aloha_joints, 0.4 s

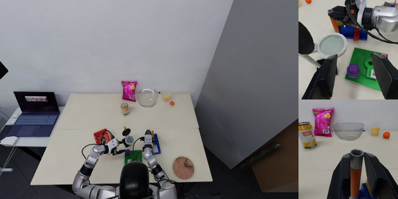R joints -32 -5 26 6 15 12 -36, 420 -57 119, 100 -2 -2, -2 -100 0, 19. L joints -28 62 2 -23 -42 46 -56, 287 105 173, 34 -81 -48, -94 -34 -7, 48. Camera -107 -39 1089, 65 -2 -76, -2 -100 2
[-0.482, 1.090, 0.030, -0.408, -0.726, 0.799, -0.973, 0.58, -0.560, -0.081, 0.447, 0.108, 0.264, 0.201, -0.629, 0.23]

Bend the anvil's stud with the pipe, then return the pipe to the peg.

[-0.482, 1.090, 0.030, -0.408, -0.726, 0.799, -0.973, 0.59, -0.594, -0.111, 0.410, -0.241, 0.353, 0.555, -0.691, 0.00]
